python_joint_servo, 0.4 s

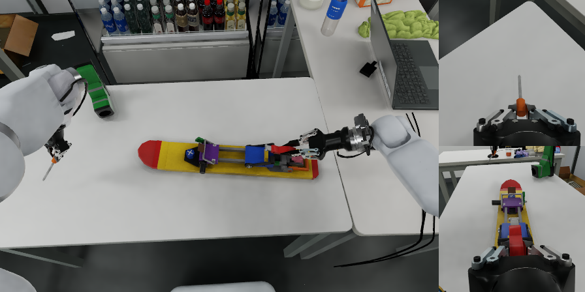R joints 1 40 -49 59 50 7 -69, 568 -169 101, 8 87 -49, 100 -10 -1, 22. L joints -56 -70 148 -61 98 -46 -49, 544 497 133, -11 37 -92, 66 72 21, 15. Camera 168 37 896, 47 -1 -88, -3 -100 0
right.servo_j([0.023, 0.690, -0.860, 1.021, 0.866, 0.118, -1.206])
right.gripper.move(0.022)
left.servo_j([-0.980, -1.217, 2.576, -1.071, 1.714, -0.808, -0.855])
left.gripper.move(0.015)

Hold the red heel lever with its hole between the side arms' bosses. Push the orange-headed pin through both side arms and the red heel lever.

right.servo_j([0.023, 0.688, -0.861, 1.020, 0.866, 0.120, -1.205])
right.gripper.move(0.007)
left.servo_j([-1.045, -1.291, 2.751, -1.106, 1.307, -0.813, -0.853])
left.gripper.move(0.000)
